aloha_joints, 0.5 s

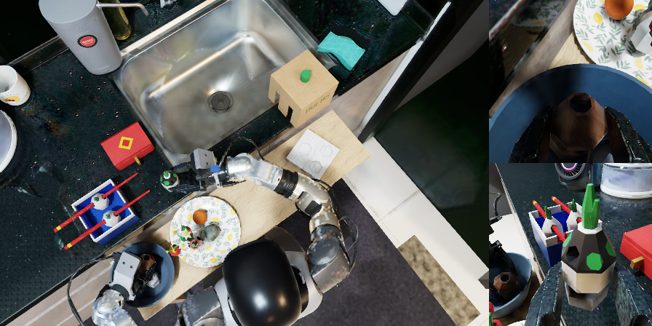R joints -52 -19 35 4 49 24 27, 308 123 119, 18 98 -8, 98 -18 -1, 38. L joints 35 49 37 -14 -21 17 -71, 168 262 -39, 54 -56 -63, -71 -70 2, 43. Camera 4 45 1070, 29 -10 -95, -33 -95 0
[0.619, 0.862, 0.647, -0.243, -0.371, 0.296, -1.245, 0.55, -0.913, -0.339, 0.609, 0.063, 0.863, 0.418, 0.477, 0.49]

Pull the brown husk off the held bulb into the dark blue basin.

[0.608, 0.835, 0.603, -0.194, -0.330, 0.231, -1.232, 0.00, -0.913, -0.339, 0.609, 0.063, 0.863, 0.418, 0.477, 0.00]
